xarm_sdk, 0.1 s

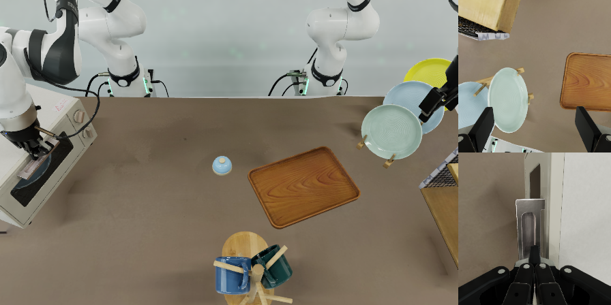R 544 -509 201, -7 -20 -98, -37 -91 21, 0. L 516 499 317, -1 0 -100, 41 -91 -1, 86. Camera 1052 -30 901, -59 3 -81, 2 100 2
right.set_servo_cartesian([544.0, -508.6, 200.8, 167.8, -0.8, -21.8])
right.set_gripper_position(4)
left.set_servo_cartesian([515.9, 498.9, 317.1, -179.6, 0.3, 24.5])
left.set_gripper_position(832)

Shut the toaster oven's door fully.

right.set_servo_cartesian([540.3, -503.1, 202.7, 170.0, 0.2, -21.3])
right.set_gripper_position(3)
left.set_servo_cartesian([515.7, 499.0, 317.2, -179.6, 0.3, 24.5])
